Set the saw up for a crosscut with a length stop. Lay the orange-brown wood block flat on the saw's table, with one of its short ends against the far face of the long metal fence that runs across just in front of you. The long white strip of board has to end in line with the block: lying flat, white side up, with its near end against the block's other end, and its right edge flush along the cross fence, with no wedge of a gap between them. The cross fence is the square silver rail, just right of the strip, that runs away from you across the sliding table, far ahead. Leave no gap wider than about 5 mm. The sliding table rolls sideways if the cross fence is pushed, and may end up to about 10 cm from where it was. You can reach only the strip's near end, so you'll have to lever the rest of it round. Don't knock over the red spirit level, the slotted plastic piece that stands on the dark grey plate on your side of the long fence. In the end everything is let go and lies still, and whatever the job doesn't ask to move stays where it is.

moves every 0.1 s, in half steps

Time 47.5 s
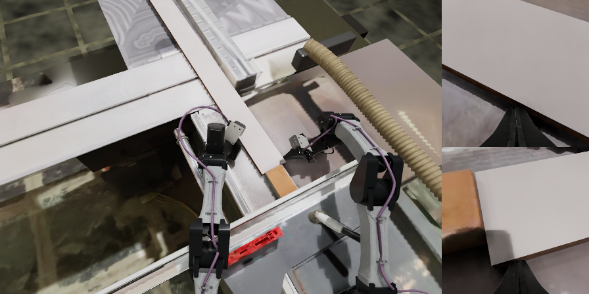C563 R564710347420557482477499597000 L522711367545560567584498445000

R434494420458490514500 L597504487508524490500
R428492416456490513500 L597504487508524490500
R426492411454490512500 L597502487508524490500
R424490410456490513500 L599502488508524490500
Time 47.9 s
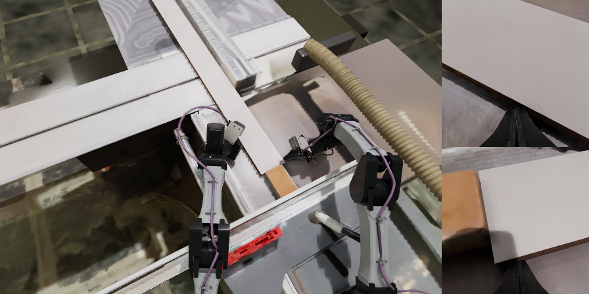C563 R564711345419555480477501597000 L521711367545559567584498446000

R420486411456490511500 L600500488508526490500
R422484416458490512500 L603500487508526490500
R423484418459488510500 L603500487508526490500
R426484423459490510500 L606500486508526490500
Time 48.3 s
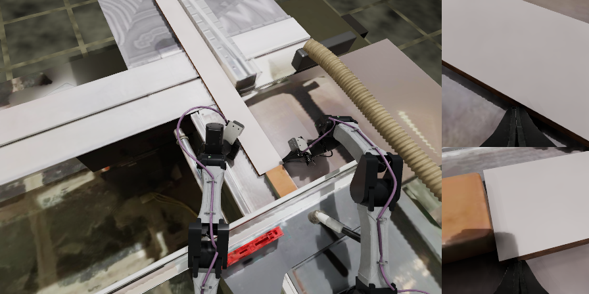C563 R563711344419555480477502597000 L520711367545559567584498446000

R429484422459490510500 L606500486508526490500
R428484424459490510500 L606500486508526490500
R426484423459490510500 L606500486508526490500
R428484424459490510500 L607500486508526490500
R429484422459490510500 L606500486508526490500
R426484423459490510500 L606500486508526490500
R446482445470492509500 L576500487506518494500
R467482466481494506500 L546500488504512495500
R470482469483494507500 L542500486503512497500
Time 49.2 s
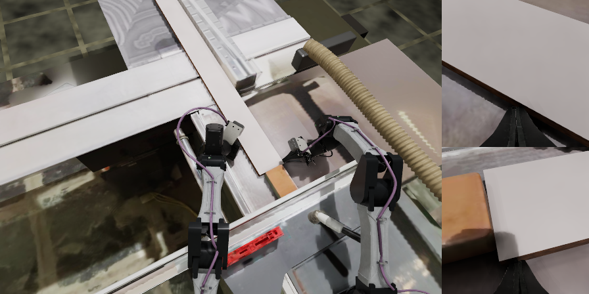C563 R563711344419555480477502597000 L520711367545558568584499446000

R489480488492496506500 L515500486498506499500
R510478509503498505500 L486500485495500503500
R513482513503500505500 L484500484495498503500
R513462504499508502500 L473470466493500502500
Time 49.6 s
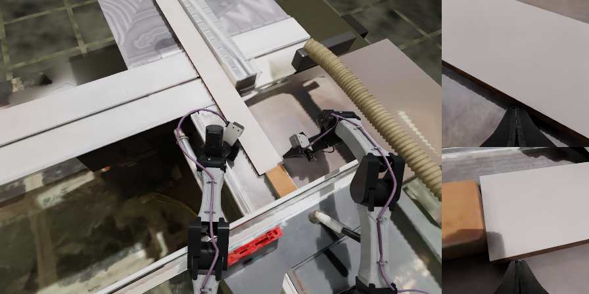C563 R563707347419556482476497597000 L520711366545557569584500445000

R514444488492516498500 L466438449493500502500
R512420476492524491514 L454414428493496502522
R511390485500528487511 L441390424499490502522
R509394490505528485533 L441378435506486502540
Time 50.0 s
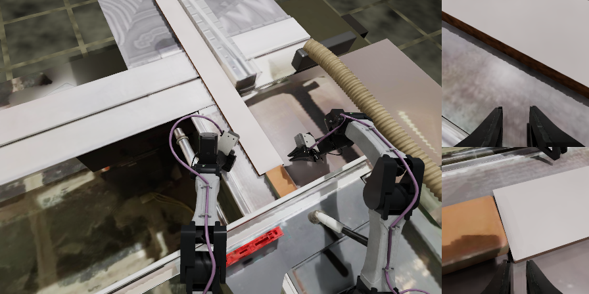C563 R566697343421560488485500599017 L515707351543565562585494448026

R509420490503526484525 L445374449513484504536
R510452482495526482514 L450388454513482504524
R504480487492520487500 L463420471511486504507
R504478487494518487527 L461430471510484503536
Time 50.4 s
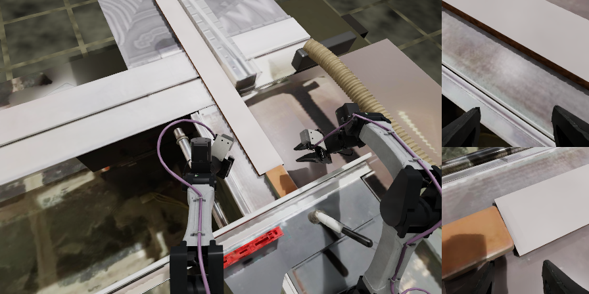C563 R568689340426567497496500600042 L509696343538565566588496453062

R504470487495518488527 L457434469507482504536
R502464480496518486514 L456434461505482504519
R499460483499516489500 L457424469508482502500
R495468488501512492500 L464430482510484503500
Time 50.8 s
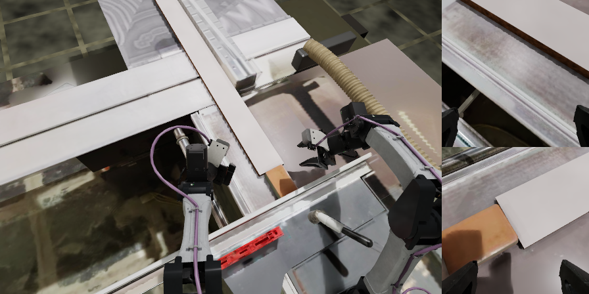C563 R570684338431572503504500600062 L505691336533566567591497458088

R498474487498512493527 L475446494508488501500
R499478485496512492527 L483460501506492500500
R499478483496510492514 L486466504506494500500
R497474484498510493500 L486466504506494502500
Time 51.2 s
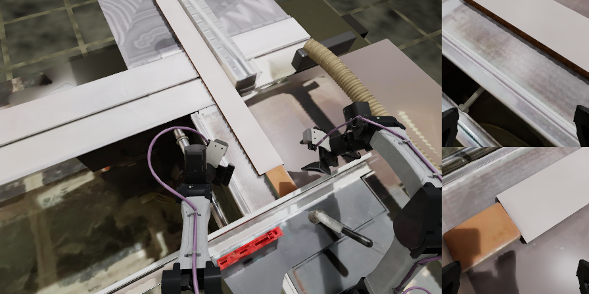C563 R570682337434575505508500600088 L504690335532566568591498460088

R496474486498508493500 L486466504506494502500
R496478486498508493500 L486466504506494502500
R496478486497508495500 L486466504506494500500
R497482484497508497500 L486466504506494500500
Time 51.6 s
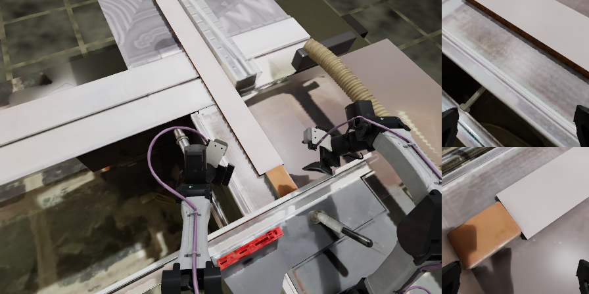C563 R571679335438578508512499599088 L504690335531566569592498460088

R495486488498506499500 L489466503506496500500
R495490490 L491470503506496500500
R492492493 L491470503506496500500
R491492495 L491472503506496500500
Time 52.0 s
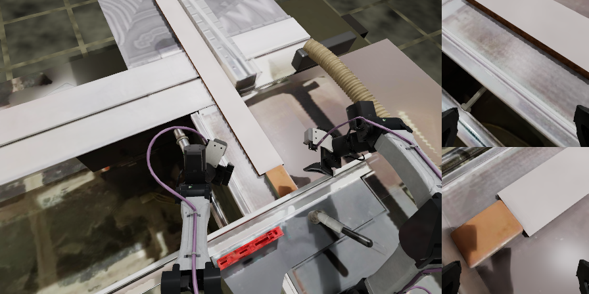C563 R571678334439579509514500599088 L503689335531566569592498461088

R491490495 L491470503506496500500
R491490495 L491470503506496500500
R491490495 L491470503506496500500
R491490495 L490470505506496500500
R491490495 L490470505506496502500
R491490495 L492474504506498502500
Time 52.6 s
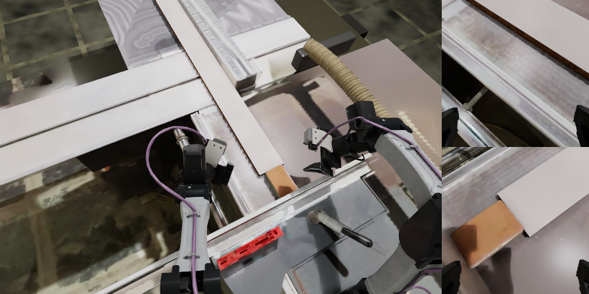C563 R571678334439579509515500599088 L503688335530565569592498461088

R493490496 L494478504
R494494498 L494480504
R496498499 L494480504
L494480504
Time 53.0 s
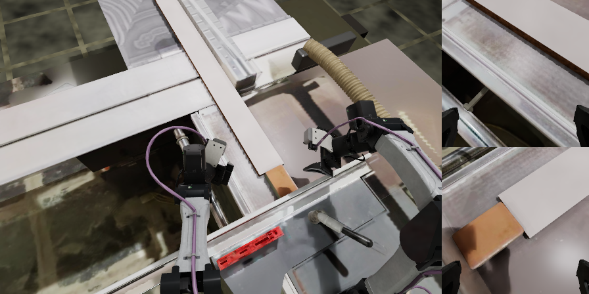C563 R571677334439579509515500599088 L503688335530565569592498461088

L494480504
L497480503
L497484503
L499488504
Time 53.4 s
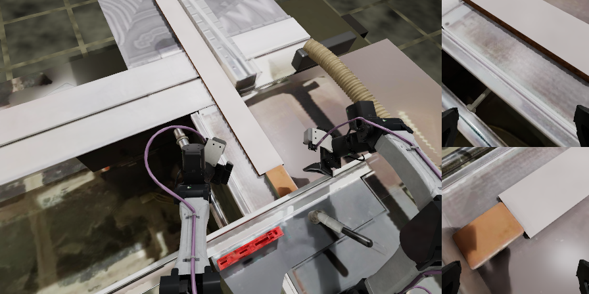C563 R571678334439579509515500599088 L502686335530564570592499462088

L499494502
L499494504
L499496504
L499496502
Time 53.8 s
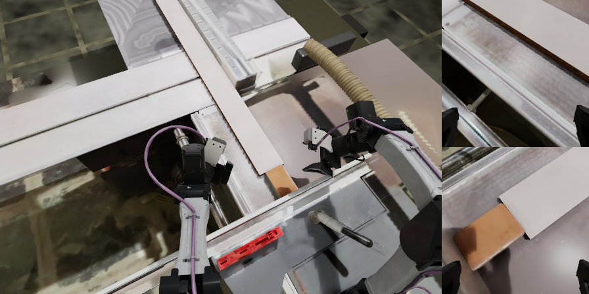C563 R570677334438578509515500599088 L502686335530564570592499462088

L499496502
L499496502
L499496504
L499496502
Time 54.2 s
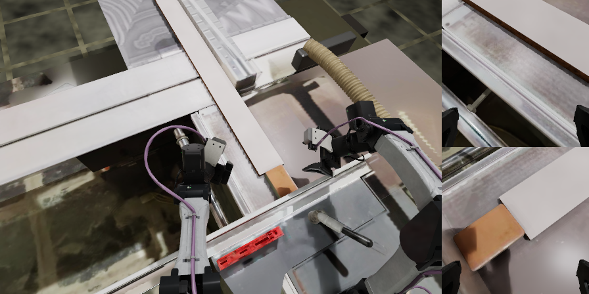C563 R570677334438578509515500599088 L502686335530564570592499462088

L499496502
L499496502
L499496502
L499496502
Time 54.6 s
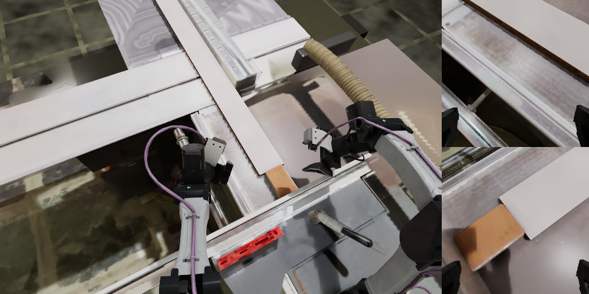C563 R570677334438578509515500599088 L502686335530564570592499462088

L499496502
L499496502
L499496502
L501496503
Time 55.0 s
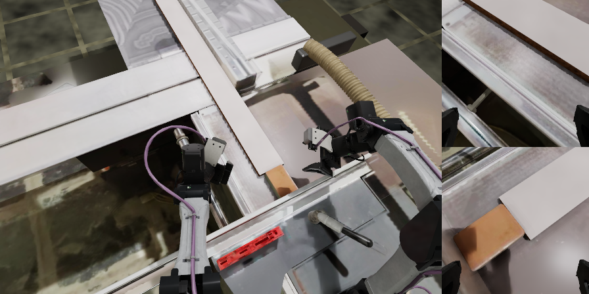C563 R570677334438578509515500599088 L502686335530564570592499462088

L501496503
done
